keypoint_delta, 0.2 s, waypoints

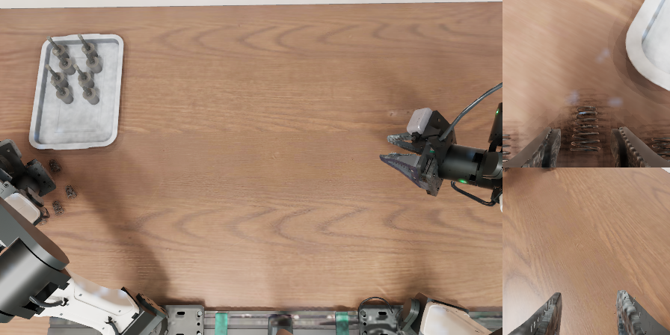R 225 676 259, -76 51 40, 48 2 88, 37. L -509 867 283, -36 73 58, 86 0 52, 31. Camera 888, -2 95 32, 100 2 0

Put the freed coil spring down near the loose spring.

R500500500502500504498500496 L501482498500496504493495500
